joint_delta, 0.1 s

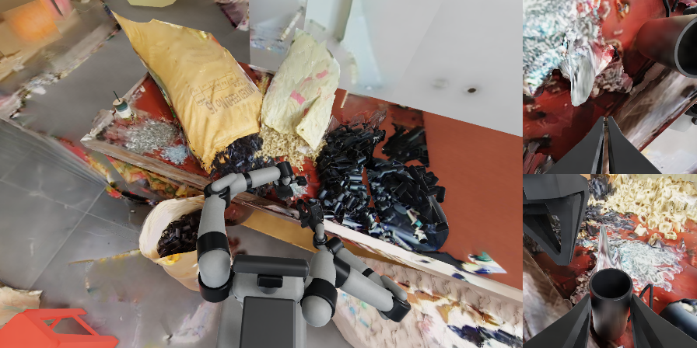R joints 32 78 -1 -146 43 -6 9, 396 -138 43, 84 50 -20, 51 -86 0, 31. L joints -70 6 -72 -77 50 73 -29, 429 -56 42, -8 -13 -99, -92 -37 12, 3. Camera -163 20 1174, 53 3 -85, 7 -100 1

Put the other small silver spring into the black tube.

R500500500500500500500494 L425499469480425393314497
